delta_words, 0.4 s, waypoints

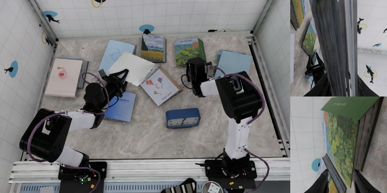R 183 880 672, -1 45 90, 10 89 -44, 30. L -120 753 533, 60 2 80, -8 -99 8, 25. Camera 943, -5 87 49, 100 5 0

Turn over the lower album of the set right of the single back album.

R right 1 down 5 near 4 tipnear 1 close 1 L right 0 tipaway 0 close 25
